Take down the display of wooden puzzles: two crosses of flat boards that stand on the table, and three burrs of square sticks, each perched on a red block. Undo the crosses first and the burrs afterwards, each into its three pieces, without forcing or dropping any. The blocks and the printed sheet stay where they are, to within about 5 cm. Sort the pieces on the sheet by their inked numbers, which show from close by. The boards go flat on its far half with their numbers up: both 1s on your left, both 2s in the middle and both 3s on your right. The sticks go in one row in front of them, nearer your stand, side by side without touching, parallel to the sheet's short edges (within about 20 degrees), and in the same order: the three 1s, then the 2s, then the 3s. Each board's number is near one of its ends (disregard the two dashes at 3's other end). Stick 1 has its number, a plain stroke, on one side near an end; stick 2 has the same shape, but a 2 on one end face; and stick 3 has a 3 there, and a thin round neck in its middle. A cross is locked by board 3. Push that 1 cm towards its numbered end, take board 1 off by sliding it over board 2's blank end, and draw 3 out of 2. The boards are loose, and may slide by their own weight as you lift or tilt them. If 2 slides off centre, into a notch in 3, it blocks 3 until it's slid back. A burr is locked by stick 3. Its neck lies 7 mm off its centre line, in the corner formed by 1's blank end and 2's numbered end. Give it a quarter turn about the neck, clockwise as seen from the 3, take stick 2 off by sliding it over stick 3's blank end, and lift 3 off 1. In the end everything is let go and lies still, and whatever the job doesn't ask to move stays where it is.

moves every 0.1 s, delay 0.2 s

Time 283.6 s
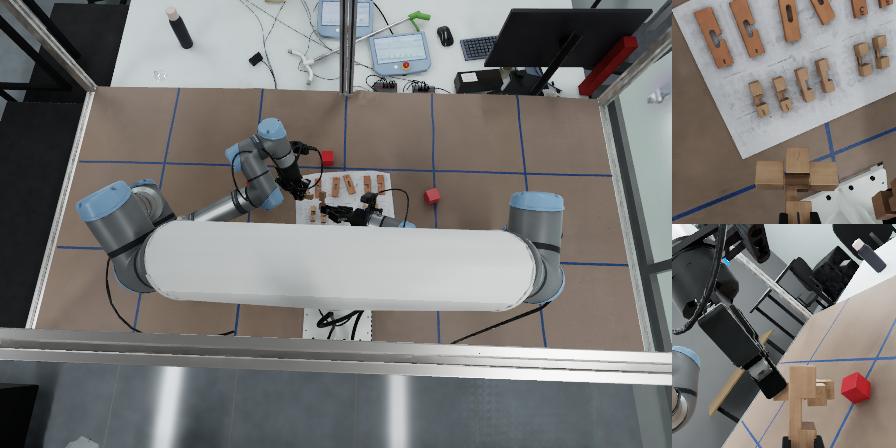C572 R490842373409522536539576552018 L470839382520592466591470471018

L402461499525536472490
L406457490526536474490
L419458484525532478490
L439465483520525483490
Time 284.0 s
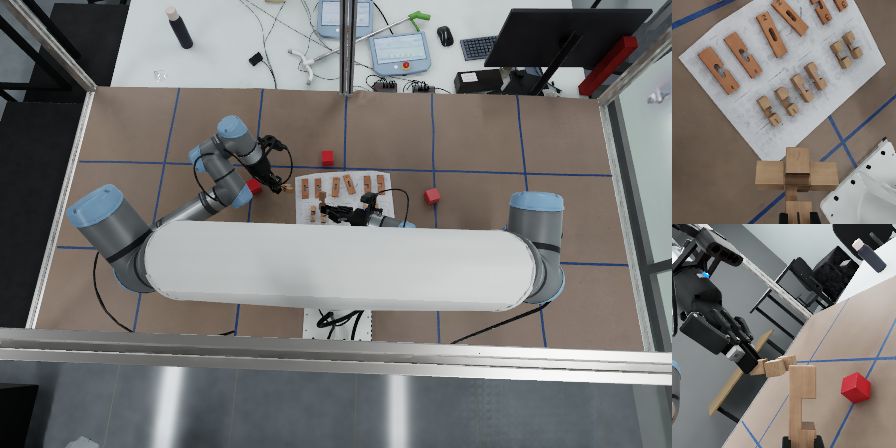C572 R490842373409522536539576552018 L448833387533591474571458443018

L460475486514517489490
L477485491508510493490
L489492495504506497490
L495496497502503498490
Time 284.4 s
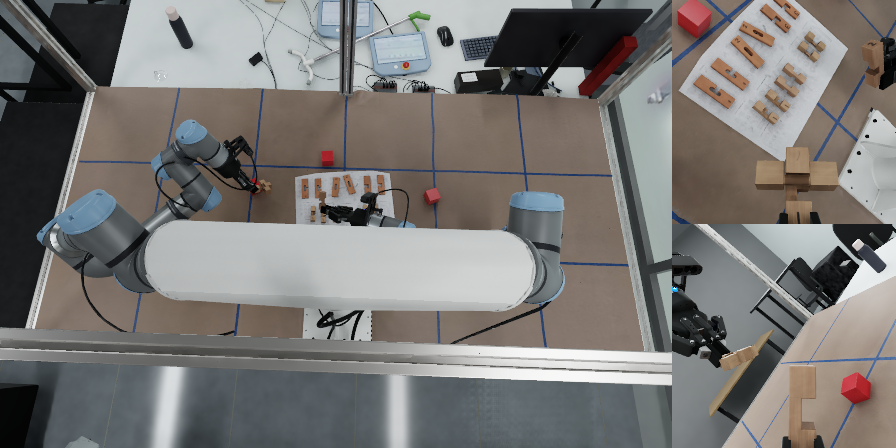C572 R490842373409522536539576552018 L432824384543588481549459423018

L498498498
L499498499
hold
hold
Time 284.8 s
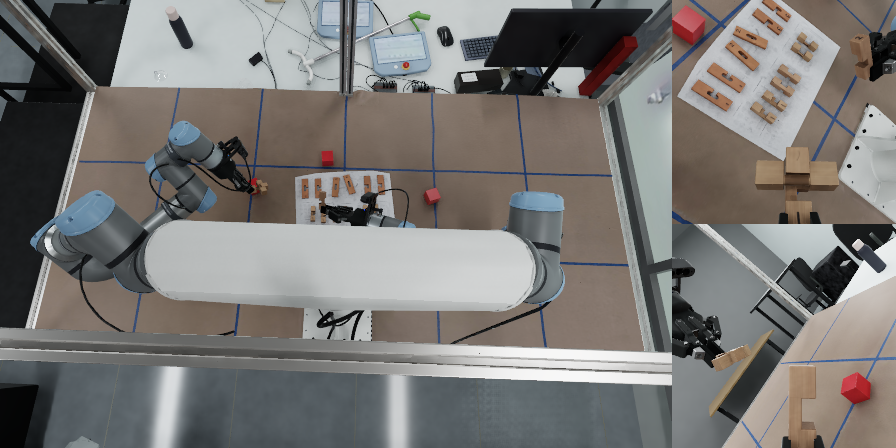C572 R490842373409522536539576552018 L429823383544588481545460420018

hold
R499502500
R498506501499500498490
R496513503498500494490
R493522505497500490490
R492532508496500485490
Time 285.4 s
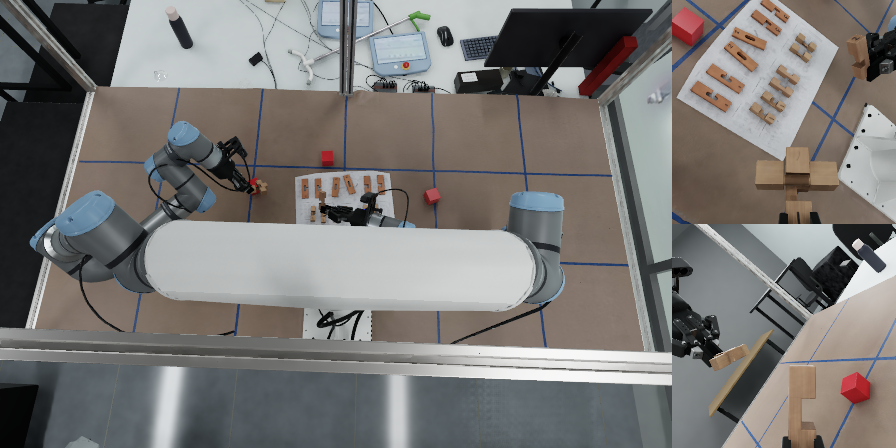C572 R490842373409523536540576552018 L429823383545588481545460420018

R491540510495501481490
R493548512494501477490
R496555513492502474490
R501560514491503471490
